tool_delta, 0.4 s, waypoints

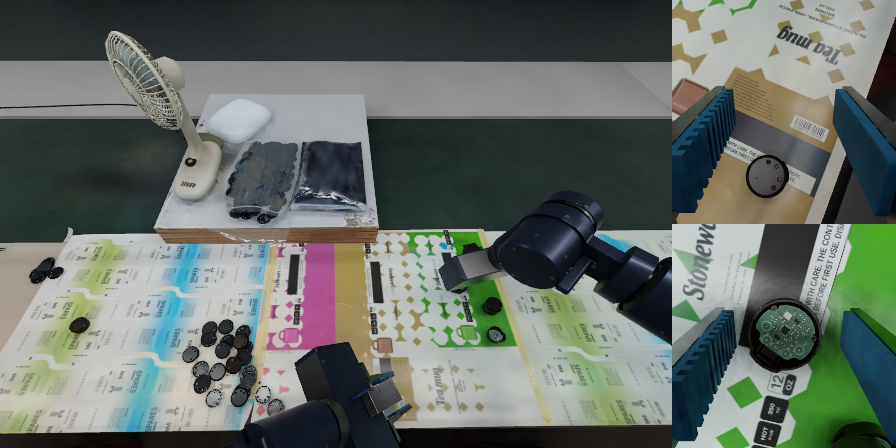R 270 590 275, -5 98 17, 97 0 26, 44. L 93 523 62, 61 74 28, 43 0 -91, 42. Camera 610, 1 81 59, 100 -1 0

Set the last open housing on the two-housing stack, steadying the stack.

R499500503501500499501 L500499500500500500499
